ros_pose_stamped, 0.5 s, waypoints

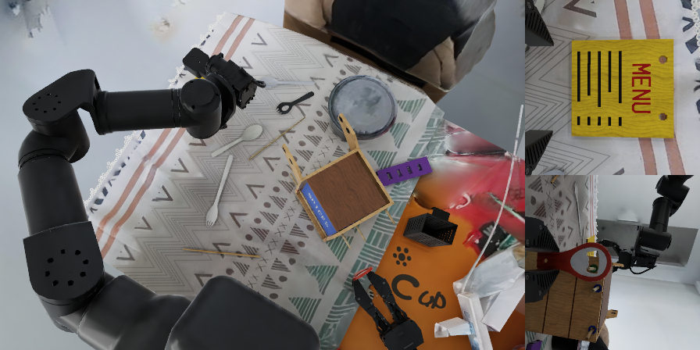R 248 -191 97, 48 88 -4, 87 -47 11, 21. L 469 271 36, 0 0 -100, 98 -18 0, 95. Camera 164 18 1035, 19 11 -98, 49 -87 0
right_pose: {position: {x: 0.2485, y: -0.1906, z: 0.0971}, orientation: {x: -0.600, y: -0.402, z: -0.614, w: 0.318}}
right_gripper: {position: 0.0210}
left_pose: {position: {x: 0.4690, y: 0.2711, z: 0.0365}, orientation: {x: 0.768, y: 0.641, z: 0.000, w: 0.001}}
left_gripper: {position: 0.0951}

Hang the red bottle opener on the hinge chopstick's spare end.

right_pose: {position: {x: 0.2702, y: -0.1599, z: 0.0771}, orientation: {x: -0.616, y: -0.354, z: -0.617, w: 0.339}}
right_gripper: {position: 0.0000}
left_pose: {position: {x: 0.4690, y: 0.2710, z: 0.0363}, orientation: {x: 0.765, y: 0.645, z: 0.004, w: 0.003}}
left_gripper: {position: 0.0965}
